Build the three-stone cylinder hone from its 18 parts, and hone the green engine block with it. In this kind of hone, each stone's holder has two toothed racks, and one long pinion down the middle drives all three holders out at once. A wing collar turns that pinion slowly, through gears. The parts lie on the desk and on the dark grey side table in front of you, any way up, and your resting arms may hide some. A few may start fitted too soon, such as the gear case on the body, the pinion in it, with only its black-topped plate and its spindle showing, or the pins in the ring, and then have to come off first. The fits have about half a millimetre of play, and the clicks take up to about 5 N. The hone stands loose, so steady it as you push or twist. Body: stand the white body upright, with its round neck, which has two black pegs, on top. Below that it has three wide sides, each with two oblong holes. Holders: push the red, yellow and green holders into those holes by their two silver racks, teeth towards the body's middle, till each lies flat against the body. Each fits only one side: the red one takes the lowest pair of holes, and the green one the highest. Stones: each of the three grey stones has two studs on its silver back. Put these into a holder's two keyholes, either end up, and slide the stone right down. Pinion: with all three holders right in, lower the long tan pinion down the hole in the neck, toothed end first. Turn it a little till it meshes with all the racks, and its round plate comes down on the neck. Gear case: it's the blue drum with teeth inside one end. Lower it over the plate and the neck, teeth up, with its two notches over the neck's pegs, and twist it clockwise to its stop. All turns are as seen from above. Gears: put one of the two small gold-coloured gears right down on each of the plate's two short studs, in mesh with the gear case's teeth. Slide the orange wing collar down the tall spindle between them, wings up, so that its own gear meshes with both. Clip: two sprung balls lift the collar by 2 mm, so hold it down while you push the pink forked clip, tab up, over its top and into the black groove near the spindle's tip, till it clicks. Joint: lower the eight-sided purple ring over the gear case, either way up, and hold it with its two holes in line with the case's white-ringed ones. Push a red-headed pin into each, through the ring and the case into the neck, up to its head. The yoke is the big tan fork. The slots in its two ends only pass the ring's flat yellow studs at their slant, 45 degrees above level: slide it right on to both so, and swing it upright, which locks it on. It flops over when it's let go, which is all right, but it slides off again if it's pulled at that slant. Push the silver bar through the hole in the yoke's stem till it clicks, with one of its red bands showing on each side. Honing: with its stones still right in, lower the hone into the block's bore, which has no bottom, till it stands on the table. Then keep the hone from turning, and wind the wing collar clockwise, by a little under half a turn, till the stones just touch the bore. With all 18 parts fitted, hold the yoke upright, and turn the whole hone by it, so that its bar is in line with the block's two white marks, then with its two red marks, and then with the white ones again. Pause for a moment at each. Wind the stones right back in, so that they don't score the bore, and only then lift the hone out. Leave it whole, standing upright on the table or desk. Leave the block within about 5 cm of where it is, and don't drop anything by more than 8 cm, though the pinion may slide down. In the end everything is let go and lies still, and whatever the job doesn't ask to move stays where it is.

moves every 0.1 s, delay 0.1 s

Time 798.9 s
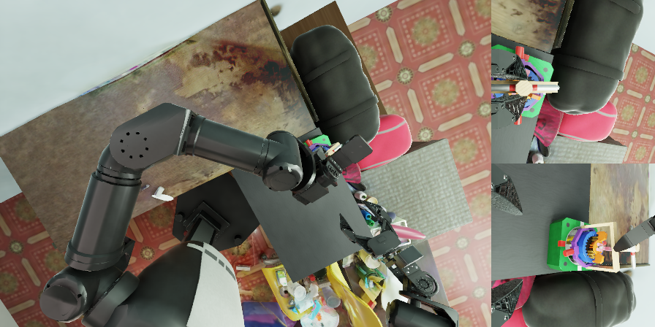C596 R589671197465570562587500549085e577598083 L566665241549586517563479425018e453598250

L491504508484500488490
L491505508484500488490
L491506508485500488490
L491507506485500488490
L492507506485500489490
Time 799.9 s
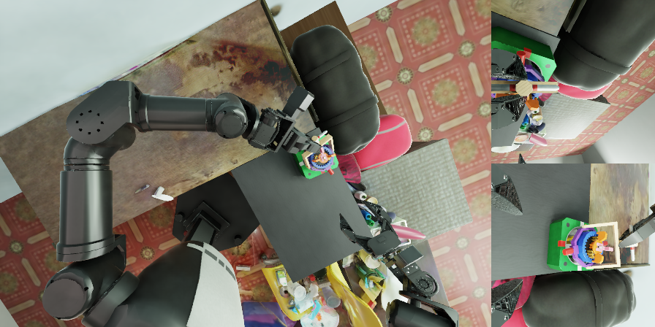C596 R589671197465570562587500549085e577598083 L560669248577562483545429446018e428608257

L496507502490500494490
L496506502491500494490
L496505502493500495490
L497505501493500495490
L497505501493500496490
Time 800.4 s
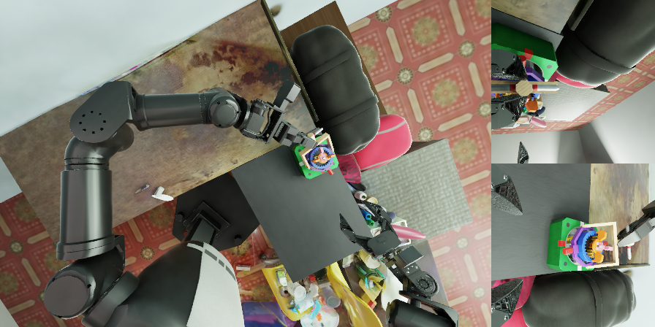C596 R589671197465570562587500549085e577598083 L558672249583550476537418456018e425612256

L497505500493500496490
L498504500494500496490
L498504499495500497490
L499503499495500497490
L499503499496500498490
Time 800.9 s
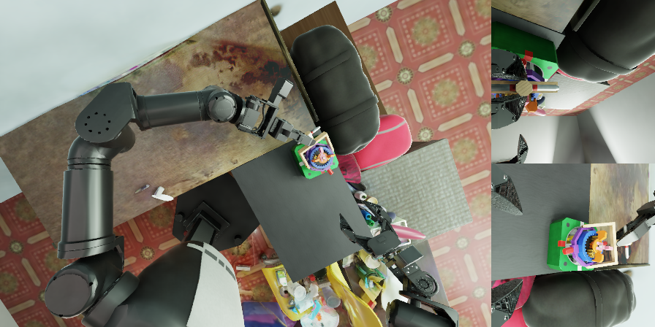C596 R589671197465570562587500549085e577598083 L557674251586542472531412463018e425615255

L499503499496500498490
L499503498496500498490
L499503498496500498490
L499503498496500498490
L499503498496500498490
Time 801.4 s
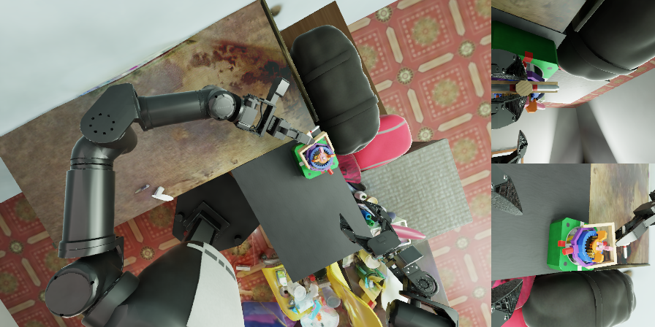C596 R589671197465570562587500549085e577598083 L557675251588537470528409468018e425617255

L499503498496500498490
L499503498496500498490
L499503498496500498490
L499503498496500498490
L499503498496500498490e503500500
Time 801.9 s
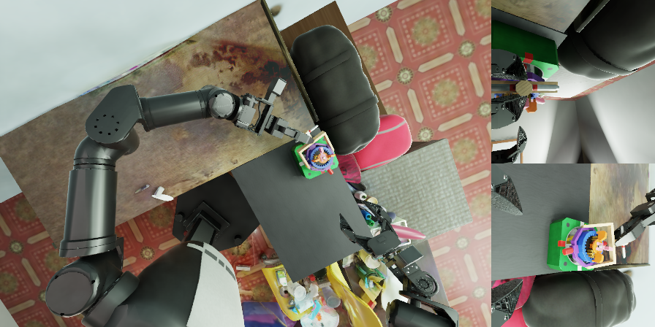C596 R589671197465570562587500549085e577598083 L557676251589533468524407472018e426618254

L499503498496501498490e504500500
L499502498
L499501498
L499501497
L499501497
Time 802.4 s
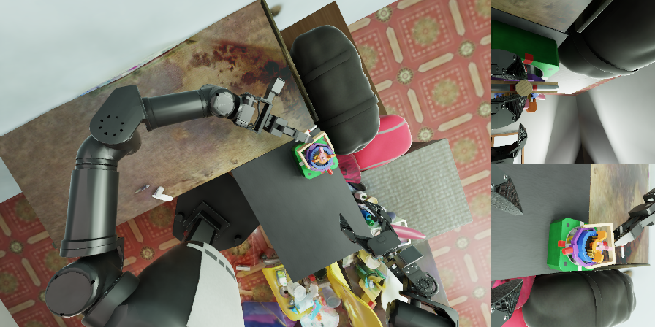C596 R589671197465570562587500549085e577598083 L557677251590530467522406475018e427619254

L499501498
hold
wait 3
R494499509496502498506
R489498519492503496506
R481491531491502495505
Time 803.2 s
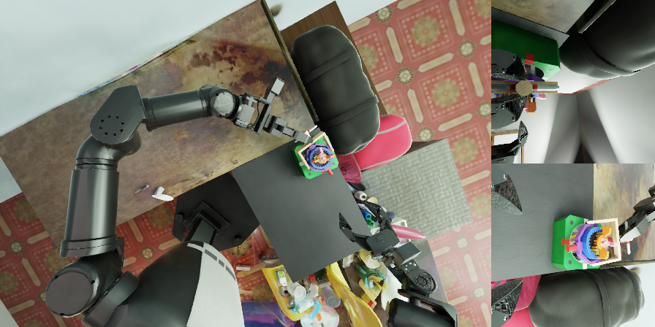C596 R588672198468574559588501547087e578597085 L557677251590530467522406476018e427619254

R481490533489503494500
R485491525493501496500
R485491526493501496500
R487496527488505495500
R484491530491502495500
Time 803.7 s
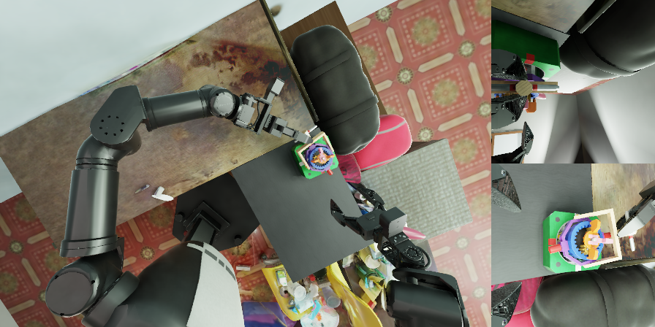C596 R581671210477586545591503540091e580593103 L557677251590529467522406476018e427619254

R486491529491502495500
R487494529489504494500
R485492529491503495500
R488493525492503496500
R491495522492503496500
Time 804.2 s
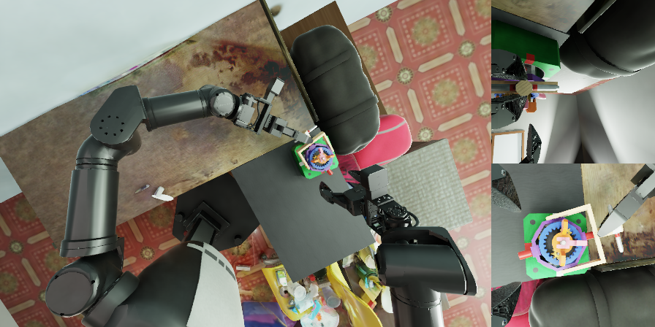C596 R573669224487595529594503535091e576587131 L557677251590529467522406476018e427619254

R490495521494502496500
R493497515495503497500
R496498511495503498500e482486525
R499498507497501499500e488486514
R503497505498501497500
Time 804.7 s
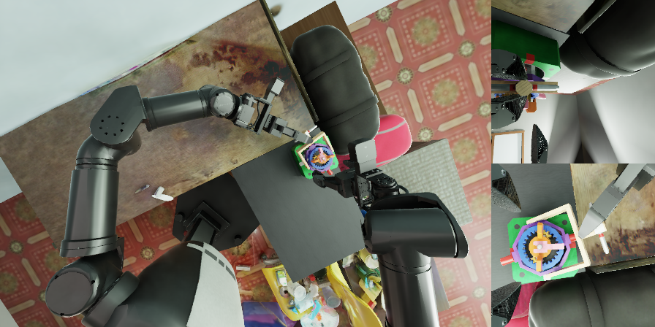C596 R568668232491598519595502531091e568583148 L557677251590529467522406476018e427619254

R501498505498501498500
R497498506498501499500
R500498505498501499500
R499498505498501499500
R499498505498501498500
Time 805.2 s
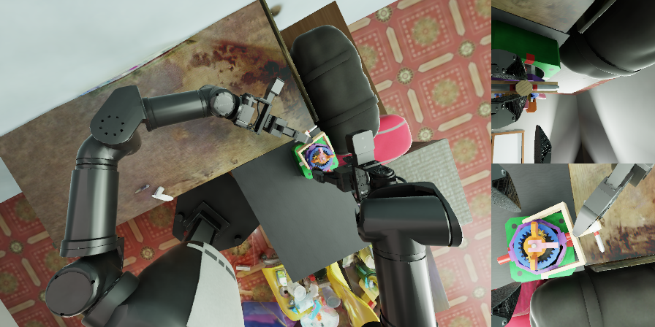C596 R567668234494599515595502530091e563581153 L557677251590529467522406476018e427619254

R499498505498501498500e488492512
R500498503e492492507
R504498501
R503499500
hold
